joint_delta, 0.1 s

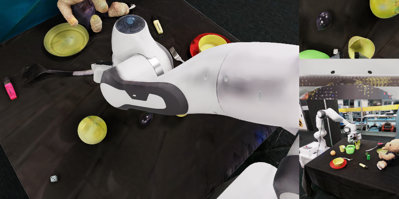R joints 8 10 -4 -121 7 136 85, 584 53 111, 7 9 -99, 64 76 11, 26. Camera 244 245 761, 35 -30 -89, -64 -77 1

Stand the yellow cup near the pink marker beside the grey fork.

R501507500501498503500501
